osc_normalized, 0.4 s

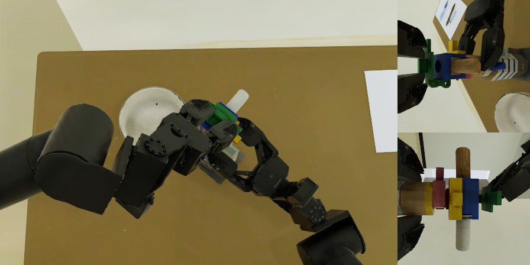R 417 -78 199, 68 69 26, 71 -70 1, 47. L 407 -74 326, 48 -50 -72, 72 69 0, 23. Camera 154 -16 1156, 27 -3 -96, -10 -100 0

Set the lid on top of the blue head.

[0.000, 0.000, 0.000, 0.000, 0.000, 0.000, 0.96, -0.002, -0.001, -0.027, 0.000, 0.000, 0.000, 1.00]
